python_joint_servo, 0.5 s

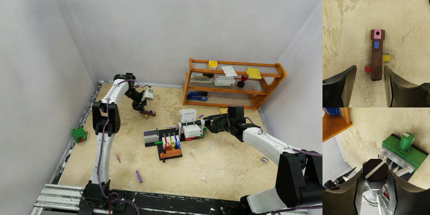R joints 13 91 53 -9 -8 87, 397 -171 110, 64 26 -72, -70 -18 -69, 38. L joints -4 146 136 -75 43 90, 502 190 61, 1 -68 -73, -99 7 -8, 46. Camera -83 53 819, 62 4 -79, 8 -100 2
right.servo_j([0.234, 1.585, 0.925, -0.157, -0.133, 1.512])
right.gripper.move(0.038)
left.servo_j([-0.077, 2.554, 2.371, -1.310, 0.745, 1.577])
left.gripper.move(0.046)

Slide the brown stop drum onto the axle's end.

right.servo_j([0.235, 1.585, 0.923, -0.159, -0.150, 1.512])
right.gripper.move(0.023)
left.servo_j([-0.077, 2.565, 2.382, -1.357, 0.747, 1.592])
